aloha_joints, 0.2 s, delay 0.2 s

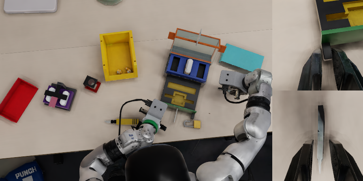R joints -57 -64 44 65 3 -9 75, 275 -360 13, 8 16 -98, 89 -45 0, 22. L joints -43 15 -55 -13 -61 45 50, 260 -81 13, 62 -46 -63, -60 -80 -1, 14. Camera 92 33 930, 26 -5 -96, -18 -98 0
[-0.753, 0.257, -0.954, -0.222, -1.066, 0.791, 0.872, 0.17, -0.995, -1.110, 0.769, 1.140, 0.056, -0.151, 1.304, 0.27]

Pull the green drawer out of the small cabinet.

[-0.750, 0.257, -0.953, -0.220, -1.061, 0.785, 0.860, 0.29, -0.985, -1.111, 0.770, 1.131, 0.060, -0.148, 1.295, 0.00]
